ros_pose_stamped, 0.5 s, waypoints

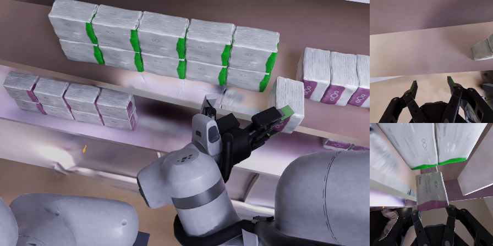R 306 -76 382, 67 -73 -7, 1 -9 100, 68. L 347 658 404, 48 0 -88, 2 -100 1, 88. Camera -120 53 1046, 49 10 -87, 21 -98 0
right_pose: {position: {x: 0.3062, y: -0.0762, z: 0.3823}, orientation: {x: 0.689, y: 0.247, z: 0.265, w: 0.628}}
right_gripper: {position: 0.0678}
left_pose: {position: {x: 0.3472, y: 0.6583, z: 0.4040}, orientation: {x: 0.969, y: 0.009, z: 0.247, w: 0.003}}
left_gripper: {position: 0.0876}

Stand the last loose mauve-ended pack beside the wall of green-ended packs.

right_pose: {position: {x: 0.3092, y: -0.0755, z: 0.3773}, orientation: {x: 0.688, y: 0.245, z: 0.268, w: 0.629}}
right_gripper: {position: 0.0331}
